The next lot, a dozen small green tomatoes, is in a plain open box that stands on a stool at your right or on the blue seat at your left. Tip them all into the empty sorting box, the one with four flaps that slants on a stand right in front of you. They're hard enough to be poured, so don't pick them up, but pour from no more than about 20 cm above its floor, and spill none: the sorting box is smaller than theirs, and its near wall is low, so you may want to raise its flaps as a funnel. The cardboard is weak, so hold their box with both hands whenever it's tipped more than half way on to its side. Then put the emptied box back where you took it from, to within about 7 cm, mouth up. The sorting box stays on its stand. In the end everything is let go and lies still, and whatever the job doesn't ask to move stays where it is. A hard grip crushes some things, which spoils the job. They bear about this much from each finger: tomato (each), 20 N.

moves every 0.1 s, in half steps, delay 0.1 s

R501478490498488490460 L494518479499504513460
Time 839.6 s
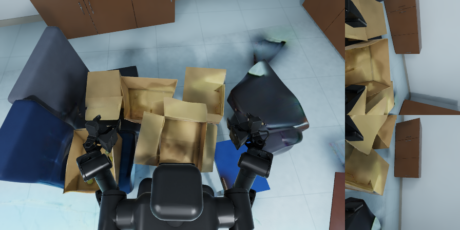C565 R578738366474527593596500527105e574766253 L411738361521526594597503477105e424768249

R502458483497474482460 L487538457497506524460
R504442483501470474461 L482550445494506529460
R500448482500472476480 L482548445494506529479e467482397
R493454481500472476493 L480546443494506529492e464474398
R489454482500470476500 L479546442492508527500
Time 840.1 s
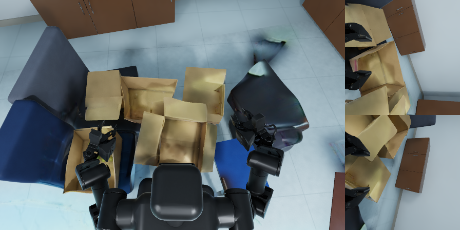C565 R576728361458534584586485549060e591759256 L408747350520533592593523472059e420766231

R483458483500470476500 L480544443490508526500
R480458483503470476500 L478544443490508526500
R472464484504470477500 L478542443489508525500e477456419
R469468484501470477500 L473544442486506525500e475450422
R462472483501468477500 L475542441486508525500
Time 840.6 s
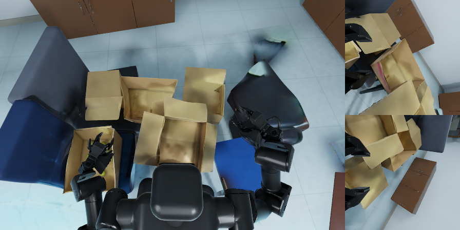C565 R570718356444544570564469570059e607747259 L403757336518544588583541463058e415758210

R459470483504468477500 L476540442487510524500
R455476482504470477500 L473542442486510522500
R455480482504470477500 L470542443484508521500
R450484481506468478500 L469540441484508521500e482444450
R450486481506468478500 L469538441483510520500e480440453
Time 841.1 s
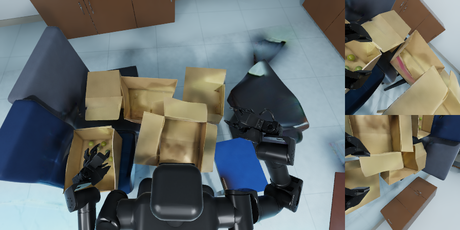C565 R558711351436554555535456583059e615736264 L397767322515557581570552451058e413746195

R448490481504470477500 L470538440481512518500
R448492481507470477500 L469536441483512520500
R446496480507468477500 L468536443481512518500
R446500480507470477500 L468536443480512517500
R448504481508470475500 L466534441480514517500
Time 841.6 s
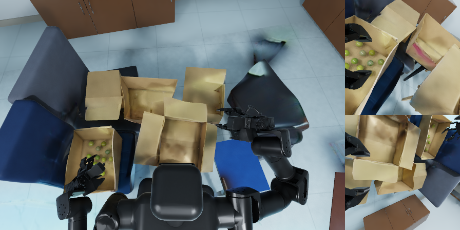C565 R545709346435564540501448585059e619726271 L390776307513571569554554435058e409734186

R447508478508470475500 L466534441480516517500
R450512478510470477500 L463534442480516517500
R452514476510470477500 L463534442480516514500
R453520475511470475500 L463534442478518513500
R454522473511470475500 L462532443478520513500
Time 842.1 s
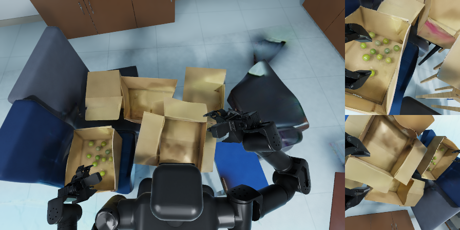C565 R532712340440575529468445577059e618718279 L382784293512583554536547420058e405724183

R458528472511472475500 L460532442478520513500
R460530473511472475500e491480529 L460532442477520512500
R476520482506482484500e497478516 L475518465486512507500
R486520485506486487500 L477516472488512505500
R488524484509484484500 L476518466485516505500
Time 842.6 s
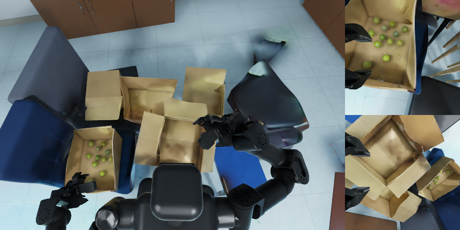C565 R523719335449583524443447563059e616715285 L375791281512592538518536408058e399716184

R486528480507484482500 L473518464485516508500
R488516487504490490500 L484512478490510505500
R492514488502492491500e503482503 L488510484493508502500
R495514490505492491500e507478501 L486510483493508502500
R498516490505492491500 L485508481492508503500
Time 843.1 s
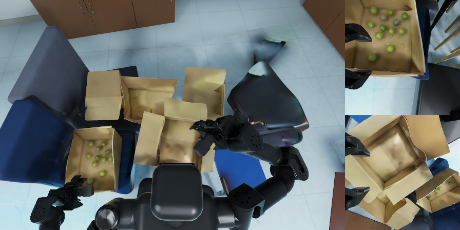C565 R521723331456587523432451554059e615713287 L371794275512595528507527404058e395713186

R497514492504494493500 L489506485493508502500
R498512493502494494500 L489506488495506503500
R498510493502494494500 L489508488495506503500
R498510493502494494500e504486501 L491506489496506502500
R497512492502494494500e504482501 L489506488494506500500
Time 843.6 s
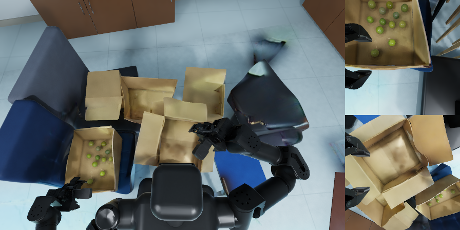C565 R520727330460589524426454549059e615712288 L369796272512597522500523403058e392711188

R500508494 L492504491
L495502496
hold
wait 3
L490512481495510503500
L481526465489518504500
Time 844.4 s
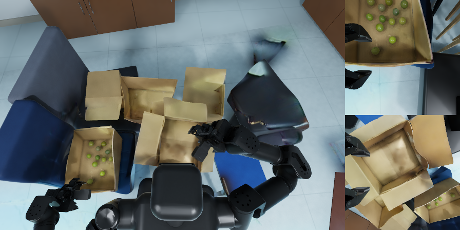C565 R520728329461589523424455547059e616710288 L367797270512597520496520402058e391710189

L479542469490512502500
L485552481494506500500
L493558496
L496556505
L499534504
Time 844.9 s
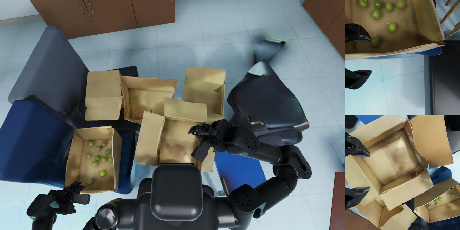C565 R520728329462589524424455547059e616710288 L364809266512598513488515402058e386711194

L497528503
L496532507
L498532506
L499524504
L499518502500498500476
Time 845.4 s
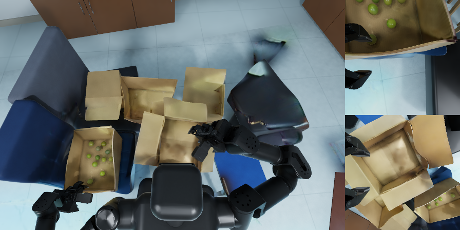C565 R520728329462589524424455547059e616710288 L363816267513598513488515402058e384714197

L497516503500498500476
L497516503500500500483
L499514504500500500495
L500514503
L499514504
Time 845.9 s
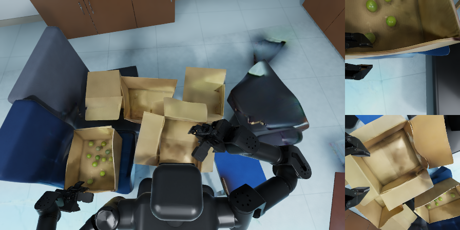C565 R520728329462589524424455547059e616710288 L363820267513598513489515402035e383716199

L497510503
L499504502500500500465
L499502502502500501465
L499502502502500501477
L501502498499500502488
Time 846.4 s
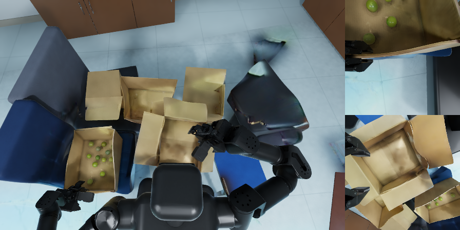C565 R520728329462589524424455547059e616710288 L363822268513598514489515402012e383717200

L501502498499500502488
L501502498500500500488
hold
hold
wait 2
L506476500503502503490
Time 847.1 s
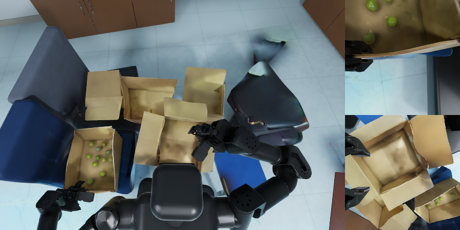C565 R520728329462589524424455547059e616710288 L363822268512598513489515402012e383716199

L509452502506502502490
L517426520518506507490
L524410534528508514490
L534396543534512516490
L537388546534514516490
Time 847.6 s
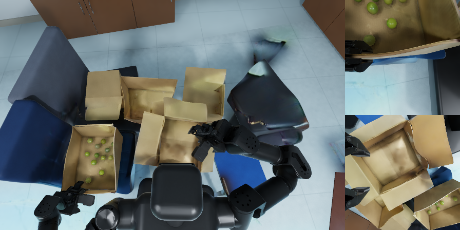C565 R520728329462589524424455547059e616710288 L366808269506597524483525405013e391713190

L540386551532516515490
L541388554529518512490
L545392558525518511490
L548394560523518510490
L554400563520520507490
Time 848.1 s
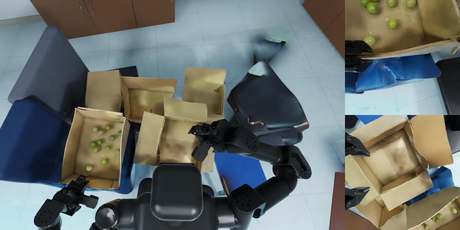C565 R520728329462589524424455547059e616710288 L376782280500589545466542416013e401708181

L558406564517520504490
L563416568513520503490
L566422571510522501490
L558438561508518499490
L550452552506514500490
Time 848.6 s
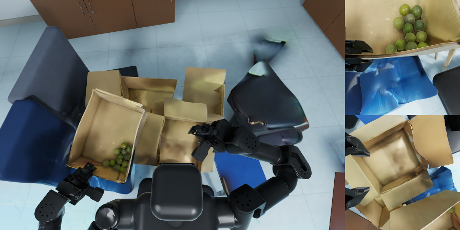C565 R520728329462589524424455547059e616710288 L391762295506585553451549428013e396707184

L552462547504514498490
L556462549504516498490
L556466546504514498490
L556468546504514498490e460512550
L558474546501514498490
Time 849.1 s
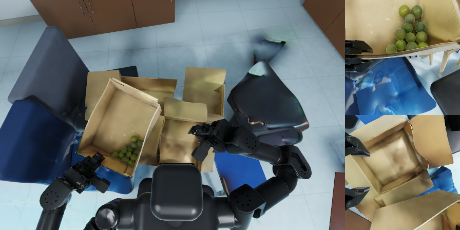C565 R520728329462589524424455547059e616710288 L403754306513584553443550435013e385707194

L561476545501514498490
L564480542501514498490
L564482542503514500490
L564484539503514500490
L565484538503514500490
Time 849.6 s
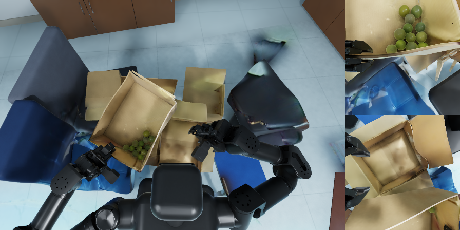C565 R520728329462589524424455547059e616710288 L418750317518584551435550442013e374706211

L565486535503512503490
L565488535505512504490
L566488534505514507490
L566488534505514507490
L566488534506512508490
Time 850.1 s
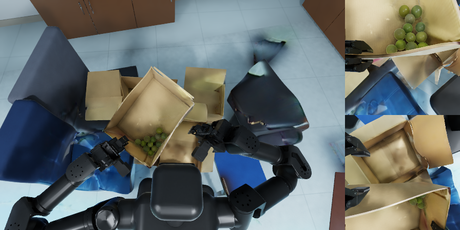C565 R520728329462589524424455547059e616710288 L433748326520584550427547450013e367702231

L560490531506510511490
L540492518505508507490
L534492513506508505490
L535490517506506508490
L537492516506506508490
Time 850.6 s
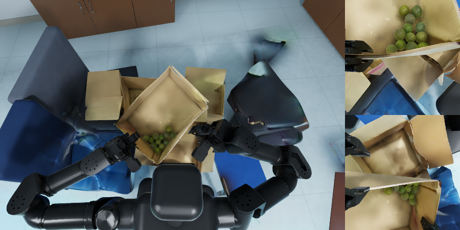C565 R520728329462589524424455547059e616710288 L445747332518584552420543457013e366697250

L528492511506506505490
L522492508505504504490
L519492509505504504490
L516492509505504504490
L515492507
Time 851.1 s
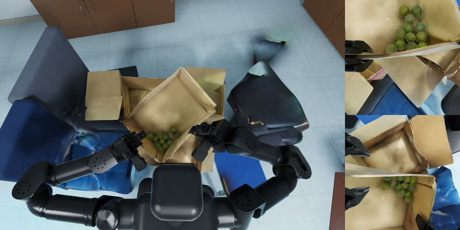C565 R520728329462589524424455547059e616710288 L451746334515583553416539462013e368694261

L515492510505502504490
L515492510505502504490
L512492508
L505492507
L502494507
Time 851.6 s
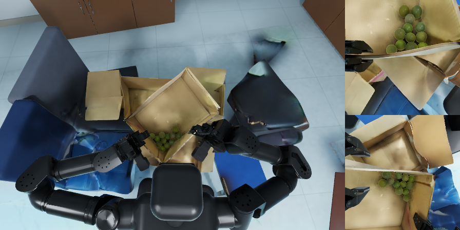C565 R520728329462589524424455547059e616710288 L454746335514583554414537464013e369693266

L502494507
L503492505
L502492504
L502494504
L502496501
L502496501
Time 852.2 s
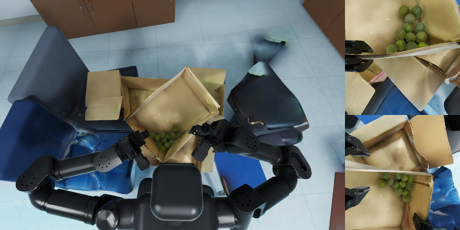C565 R520728329462589524424455547059e616710288 L454746336514583554415538464013e370693266

hold
hold
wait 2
R490522502492504501500
R483546504483508501500
R486536501486504501500
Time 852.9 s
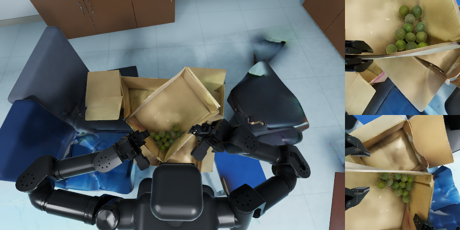C565 R519730329462590522425456550059e615711288 L454745336514583555415538464013e370693266

R486534501494500500500
R483534504
R483538498
R490522499
R492520501497500500476
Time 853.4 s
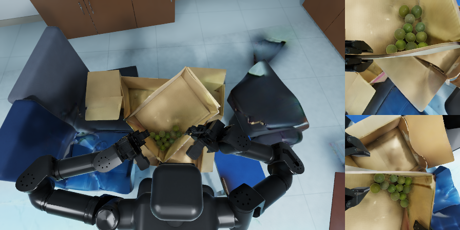C565 R516738330462590519426458552059e613715290 L454745336514583555415538464013e370693266

R490520502499500502476e497498503
R489520501497500500484e497498503
R496516502498500499495
R495512503
R493514502
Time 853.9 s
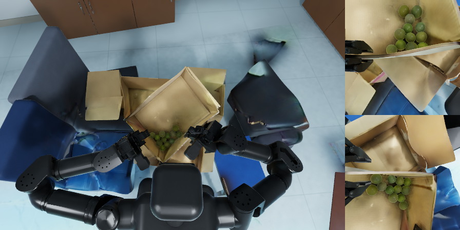C565 R514742330462591518426458553035e612715291 L454745336514583555415538464013e370693266

R492516501
R493512499
R497506500499500502466
R499502502499500502466
R499502502498500499478
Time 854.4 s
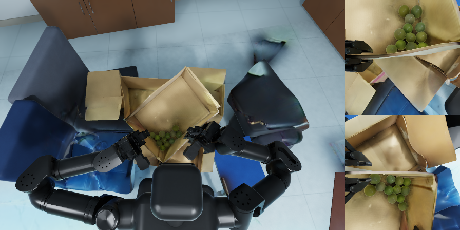C565 R513744331461590518426458552015e611716291 L454745336514583555415538464013e370693266

R500502500498500499494
R500502500498500499494
R500502500500500500494
R500502500
hold
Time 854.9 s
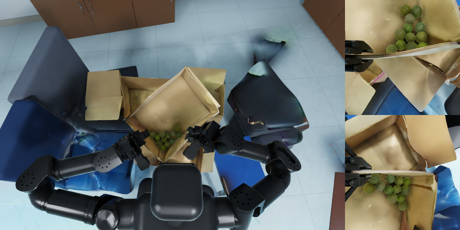C565 R512744331461590518426458552008e612716291 L454745336514583555415538464013e370693268

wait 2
R515506513507502501494 L514502517509502502490
R529512528514504502494 L528504535516504503490
R539516531518506500494 L538510541520506501490
R543518532521506500494 L543512542523506501490
R550524530526506501494 L548514542527506502490
R554528529531506501494 L552516540530506502490
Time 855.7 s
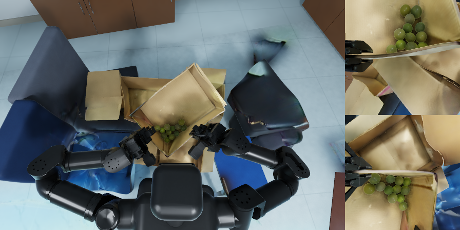C565 R520747339460585535429448547008e618713282 L462746346514571568413542474013e375694279

R554532518534508500494 L553520530533508502490
R552534508534508500494 L551522521534508503490
R546536495533508499494 L546524508534508503490
R542534489533508499494 L543524500534508500490
R537534479533508499494 L538522490534508500490
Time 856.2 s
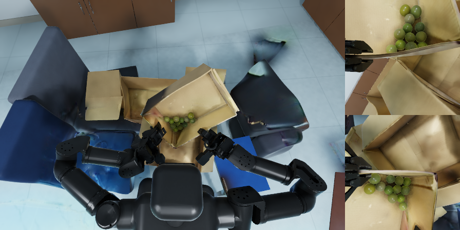C565 R532753344463567564432433530008e626707266 L474748353518545588411546495013e386703293

R534534474533508499494 L534522485534508500490e540550527
R529534470533508499494 L531520479534508500490e537552519
R526532467533508499494 L527518475536508502490
R520530465531508501494 L522516472534508500490
R517530465531508501494 L518514470533508499490
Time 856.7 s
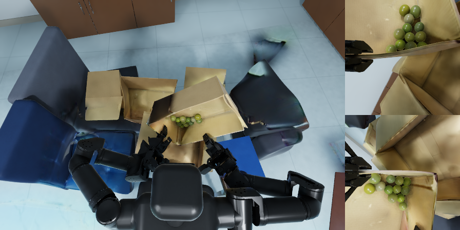C565 R540758339468541586433426510008e628709258 L482749350525512596412543517013e394717298

R515522471527506500494 L514510475528506498490
R513518476521506500494 L511506478524504500490
R510510485518506500494 L509502484520504499490
R509508489517506499494 L506502487517504499490
R508504491517504499494 L506500487517502499490
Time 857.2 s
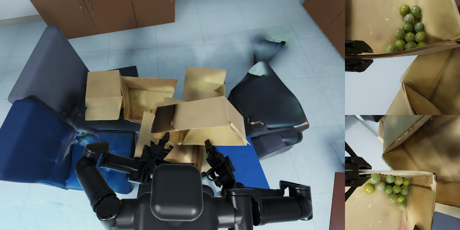C565 R542761333472519594433426495008e625719255 L486750344530489595413538532013e398727296

R508502494515504498494 L506500487517502499490
R507500495515504498494 L505500488515502498490
R507500495517504499494e489530485 L505498491515504498490e502526483
R508498497517504499494e488530484 L505496491517504499490e502526483
R507496498517504499494 L504494490517502499490
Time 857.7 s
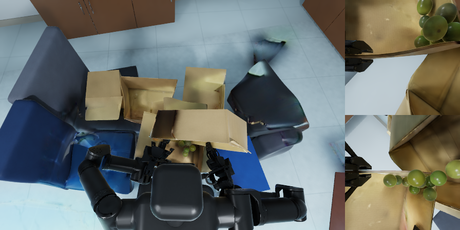C565 R544760330475505597431429486008e623726253 L487748342532473591415534540013e400732294

R507494501517506499494 L504494493515502498490
R507492504517506499494 L504496495515502498490
R508490507517504499494 L504496498515502498490
R508490507517504499494 L504494498515504498490
R508486509517504499494 L504492501515504498490
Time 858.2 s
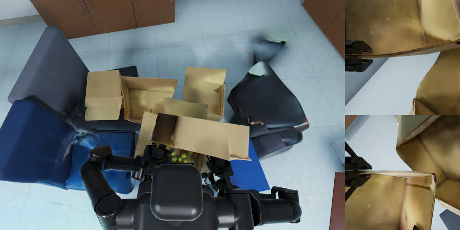C565 R544758330477490597429433477008e620732251 L488745341533459585417529547013e402735293

R509484511518506497494 L506490502515502498490e508520488
R508490509511504499494 L504496501508500499490e503518487
R502498507 L498506499
R502498504 L498506496
R502498504 L498506496
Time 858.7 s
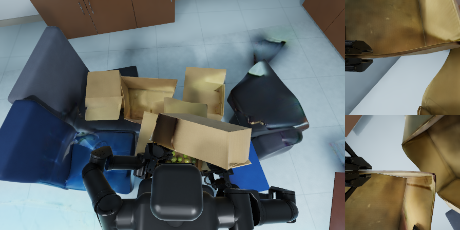C565 R545756331479482596428436472008e618735251 L489743342534451580417525550013e403738292

R503496505 L500506497
R503496505 L500506497
R502498504 L500506497
R502496504 L500506497
R503496503 L500504497
R503496503 L500504497
R503496503
R503498503
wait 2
R498510496486498501494 L497512497487498502490
R495520493472496505494 L494524495473496503490
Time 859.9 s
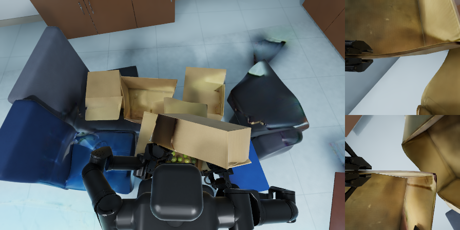C565 R545757331479483596428436473008e618734251 L489744342534453581417526549013e402738292

R491520495466494505494 L491524498465496504490
R492516501464494505494 L492520503463496503490
R492506509463494503494 L492512509463494503490
R492502512463492503494 L491508513463494503490
R490494518465492504494 L489502519465494501490
